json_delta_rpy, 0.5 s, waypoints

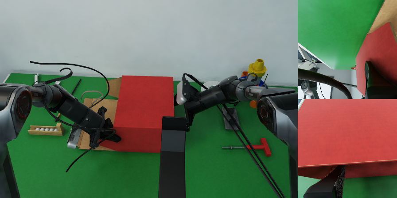R 422 -33 67, 5 78 -62, 100 -5 1, 100. L 313 134 75, -1 -69 -72, 100 0 -2, 3. Camera -196 11 752, 71 3 -70, 5 -100 0

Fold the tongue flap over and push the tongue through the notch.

{"right": {"position": {"x": -2.4, "y": -62.7, "z": 14.6}, "rotation": {"roll": -0.5, "pitch": 0.4, "yaw": -2.6}}, "left": {"position": {"x": 0.0, "y": -1.1, "z": 1.0}, "rotation": {"roll": 0.0, "pitch": -1.0, "yaw": -1.5}, "grip": 0.00}}
